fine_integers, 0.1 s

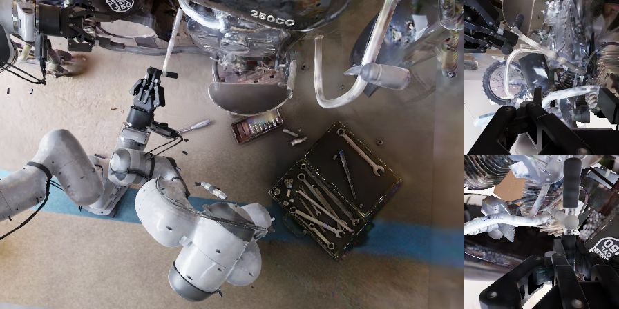R 348 120 412, 96 2 27, 10 90 -42, 19. L 386 254 511, 40 -81 -43, 90 44 0, 68. Camera 76 -234 1447, 13 5 -99, 38 -93 0
34759,11954,41177,-3104,12703,-3697,1882,38567,25407,51067,11038,17727,-6994,6780

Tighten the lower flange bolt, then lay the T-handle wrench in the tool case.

30326,7257,42752,-3768,13271,-4957,6,38573,25395,51066,11036,17718,-6985,6827
